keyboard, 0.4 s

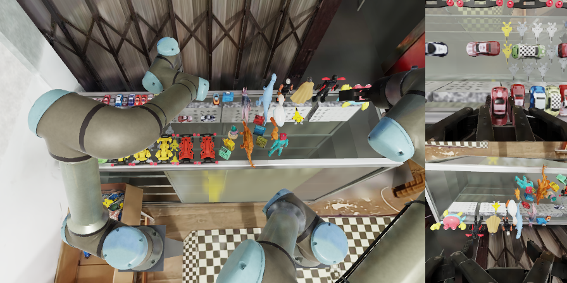R 415 597 400, -1 88 48, -100 1 -3, 87. L -148 980 656, 0 100 0, -100 0 -2, 28. Camera 1033, 1 92 40, 100 -1 0

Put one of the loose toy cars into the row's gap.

L> d1 f18 x2
